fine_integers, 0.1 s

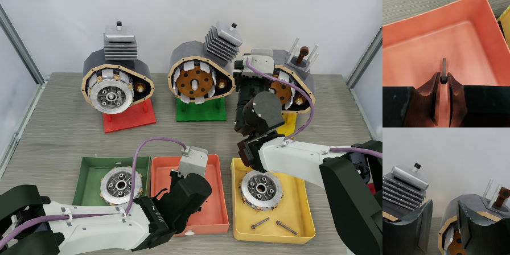R 540 -149 276, 93 -14 34, -18 -98 10, 32. L 312 3 43, 81 -22 -54, -26 -97 0, 9. Camera 4 0 709, 60 1 -80, 2 -100 0
54015,-14880,27576,16998,-338,23962,3217,31199,294,4252,26322,-3536,14340,913

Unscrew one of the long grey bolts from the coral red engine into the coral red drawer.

54011,-14894,27585,16989,-338,23962,3228,31590,311,4517,26230,-3360,14487,0
